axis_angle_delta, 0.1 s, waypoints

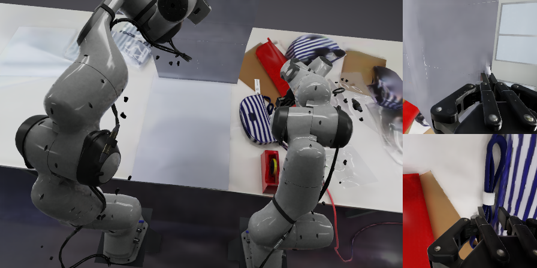R 638 -392 76, -11 29 -95, -33 89 31, 32. L 716 81 654, 93 -2 -38, 38 0 93, 9. Camera -105 -14 1126, 47 2 -88, 9 -100 2

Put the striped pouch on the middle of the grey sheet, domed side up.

right position: 0.0 0.0 0.0; rotation: -0.14 -0.63 -0.76 0.7
left position: -6.3 1.1 -4.4; rotation: 0.21 0.89 0.40 3.6; gripper: 0.0
